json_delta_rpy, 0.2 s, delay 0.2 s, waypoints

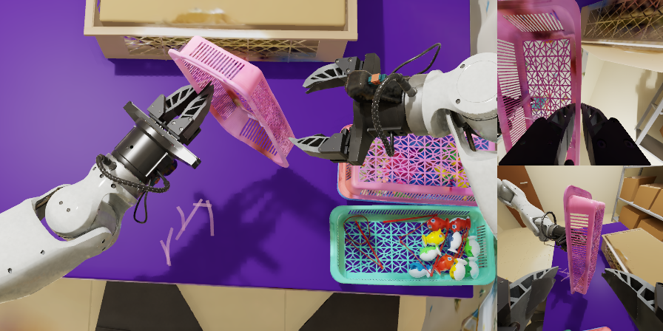R 427 -72 353, -1 83 -56, 99 -6 -11, 76. L 466 79 282, 84 -54 5, 53 79 -30, 7. Camera 133 -36 1343, 21 3 -98, 15 -99 0

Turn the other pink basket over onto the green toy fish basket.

{"right": {"position": {"x": 2.0, "y": 23.2, "z": -18.1}, "rotation": {"roll": 0.0, "pitch": -0.1, "yaw": 0.0}, "grip": 0.88}, "left": {"position": {"x": 0.8, "y": 0.1, "z": 1.8}, "rotation": {"roll": -0.1, "pitch": -0.3, "yaw": 0.1}, "grip": 0.00}}
